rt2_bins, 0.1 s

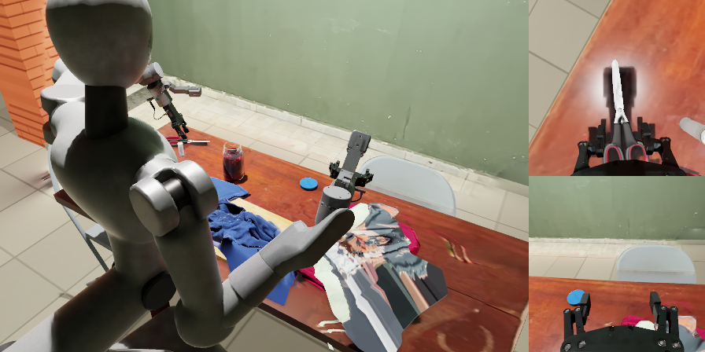R 503 -254 247, 88 42 -24, 41 -91 -9, 70. L 497 505 47, 27 -29 -92, -71 -71 2, 43. Camera -295 -740 891, 57 57 -59, 71 -70 0

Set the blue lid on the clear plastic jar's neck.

0 137 152 130 132 127 139 0 128 128 128 128 128 128 96
